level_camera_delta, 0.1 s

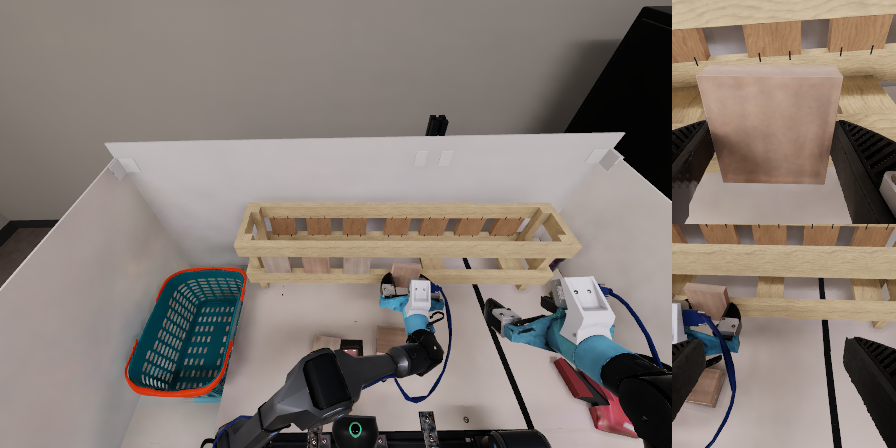R 346 515 254, -5 61 79, 100 1 5, 95. L 188 716 436, 3 27 96, 100 7 -4, 77. Camera 1009, -1 74 67, 100 2 0

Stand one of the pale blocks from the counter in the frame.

R500500500 L498490503503499500459
